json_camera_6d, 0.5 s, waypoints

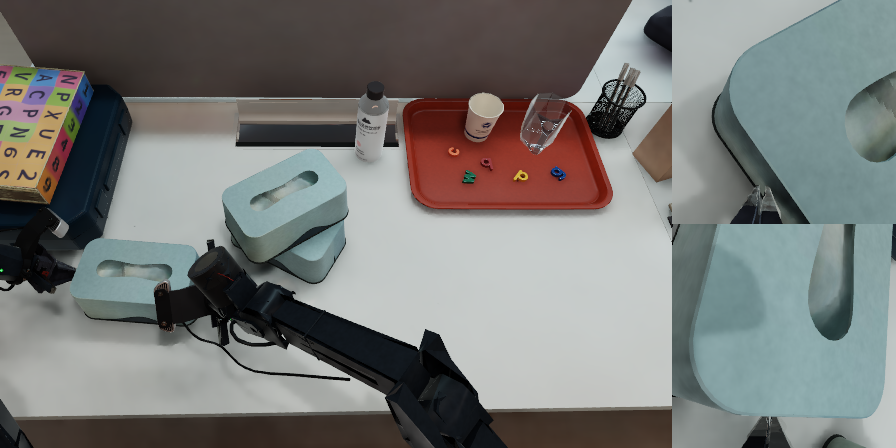R -229 104 868, -58 -6 81, -8 -99 -14, 0. L -449 85 879, 56 21 80, 71 38 -59, 0. Camera 851, 2 -54 -84
{"right": {"position": [-0.229, 0.104, 0.868], "rotation": [-0.813, 0.147, -0.564, -0.083, -0.987, -0.138], "gripper": 0.000}, "left": {"position": [-0.449, 0.085, 0.879], "rotation": [0.424, -0.904, -0.064, 0.712, 0.376, -0.593], "gripper": 0.000}}

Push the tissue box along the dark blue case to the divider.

{"right": {"position": [-0.214, 0.104, 0.877], "rotation": [-0.828, 0.135, -0.544, -0.073, -0.988, -0.133], "gripper": 0.000}, "left": {"position": [-0.452, 0.087, 0.878], "rotation": [0.419, -0.906, -0.065, 0.699, 0.367, -0.614], "gripper": 0.000}}
